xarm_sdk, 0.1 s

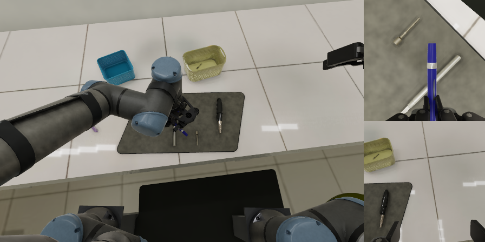R 371 -361 418, 46 0 -89, 1 -100 0, 87. L 384 41 79, 0 0 -100, -72 70 0, 10. Camera 74 -1 748, 43 1 -90, 1 -100 -1
right.set_servo_cartesian([371.3, -361.4, 418.1, 180.0, -27.7, 0.4])
right.set_gripper_position(846)
left.set_servo_cartesian([384.1, 41.4, 79.0, -179.8, -0.1, -134.2])
left.set_gripper_position(97)

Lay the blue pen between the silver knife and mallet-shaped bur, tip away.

left.set_servo_cartesian([385.5, 9.9, 64.3, -179.8, 0.0, -162.9])
left.set_gripper_position(0)
